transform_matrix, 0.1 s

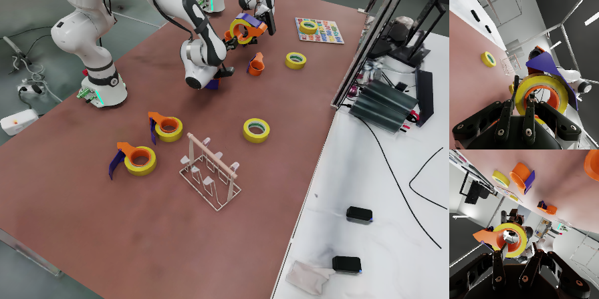R 409 -106 233, -2 100 0, -87 -2 -49, 63. L 461 -27 216, 4 -100 0, -42 -2 91, 28. Camera 851 -1134 873, -22 55 -80, 89 45 6
right matrix: 0.494 -0.869 -0.019 0.409 0.009 -0.017 1.000 -0.106 -0.869 -0.494 -0.001 0.233; gripper: 0.063
left matrix: 0.907 -0.419 0.039 0.461 0.036 -0.015 -0.999 -0.027 0.419 0.908 0.001 0.216; gripper: 0.028

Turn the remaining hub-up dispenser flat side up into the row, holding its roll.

right matrix: 0.480 -0.877 -0.004 0.402 -0.020 -0.015 1.000 -0.074 -0.877 -0.479 -0.025 0.236; gripper: 0.064
left gripper: 0.000
